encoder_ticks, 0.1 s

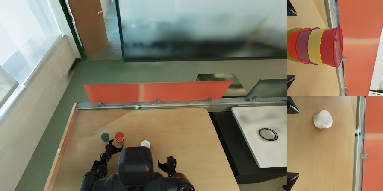R joints 61 -10 -2 -142 -6 26 4, 258 -224 172, 81 13 -58, 15 -99 -1, 107. L joints 8 18 -12 -66 13 -23 -25, 458 179 80, 83 -53 -20, -54 -84 0, 107. Camera -94 -27 1415, 64 -3 -77, -4 -100 1
2738,1940,2024,434,1985,2345,2089,107,2136,2252,1907,1295,2193,1786,1763,107

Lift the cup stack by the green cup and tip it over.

2738,1940,2024,434,1985,2345,2089,107,2096,2256,1868,1325,2208,1794,1785,107
